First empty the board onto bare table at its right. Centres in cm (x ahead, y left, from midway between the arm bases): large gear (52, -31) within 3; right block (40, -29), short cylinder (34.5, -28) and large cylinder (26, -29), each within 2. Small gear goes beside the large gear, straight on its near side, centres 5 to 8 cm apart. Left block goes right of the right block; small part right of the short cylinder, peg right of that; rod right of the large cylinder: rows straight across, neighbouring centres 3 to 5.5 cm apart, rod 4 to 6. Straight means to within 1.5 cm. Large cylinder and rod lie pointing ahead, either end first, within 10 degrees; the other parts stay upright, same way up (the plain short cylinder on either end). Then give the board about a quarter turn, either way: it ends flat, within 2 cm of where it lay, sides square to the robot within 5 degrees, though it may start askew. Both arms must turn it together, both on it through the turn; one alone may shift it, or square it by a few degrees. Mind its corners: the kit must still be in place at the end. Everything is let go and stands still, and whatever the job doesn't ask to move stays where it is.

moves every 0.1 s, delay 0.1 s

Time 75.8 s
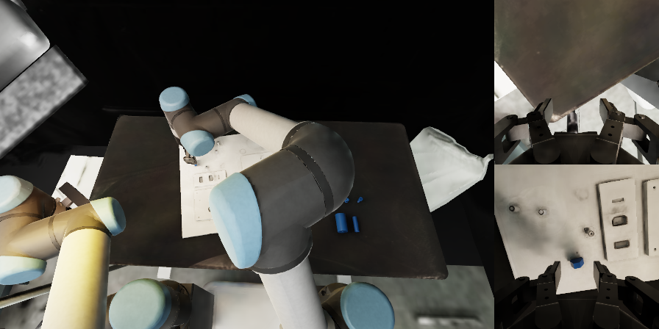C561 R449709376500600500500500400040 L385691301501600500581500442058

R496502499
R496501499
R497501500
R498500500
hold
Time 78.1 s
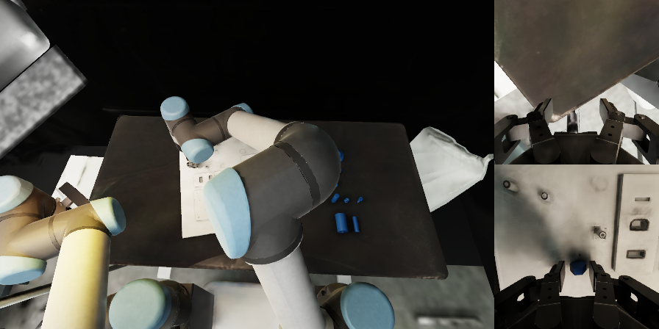C561 R447718377500600500517500401025 L385691301501600500581500442058

R502500499500500500481
R502500499500500500481
R501500499500500500481
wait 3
R501494499
R501487499
R505474499
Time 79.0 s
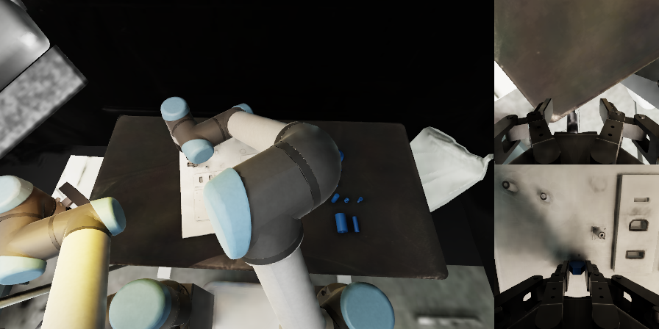C561 R448718376500600500517500401019 L385691301501600500581500442058

R508462499
R526458497
R543457495500501500490
R567467491500502500490
R586478488500503500490
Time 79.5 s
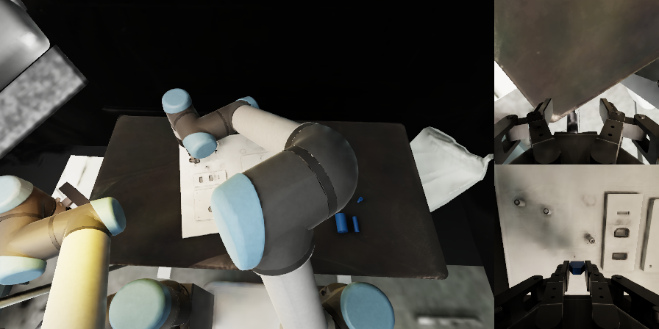C561 R453708375500600500517500401019 L385691301501600500581500442058

R600487485500504500490
R608493484500504500490
R612496483500505500490
R613498483500505500490
R614498482500505500490
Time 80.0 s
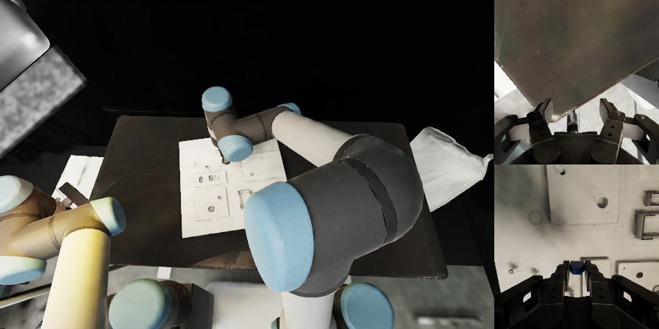C561 R482704371500600500513500401019 L385691301501600500581500442058

R615499482501504500490
R615499482501504500490
R615499482501504500490
R615499482501504500490
R615499482500504500490
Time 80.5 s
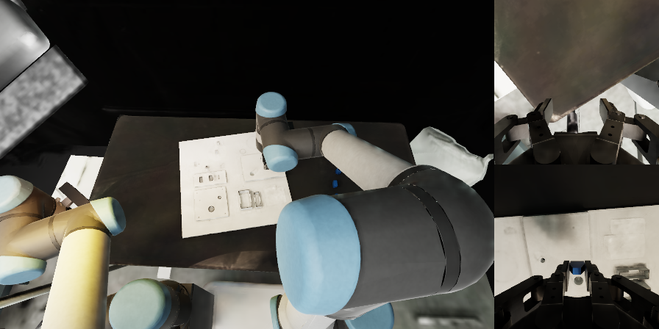C561 R517704366500600500509500400019 L385691301501600500581500442058

R615499481500505500490
R616500481500505500490
R616500481500505500490
R616501481501504500490
R611507482501504500490
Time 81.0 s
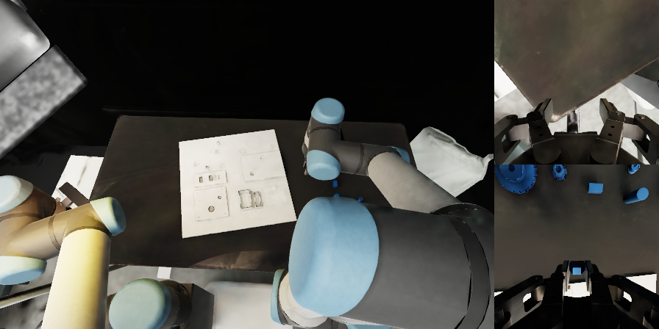C561 R552704360500600500504500400019 L385691301501600500581500442058

R606513483501504500490
R586523486500503500490
R567530489
R544535493
R527538496
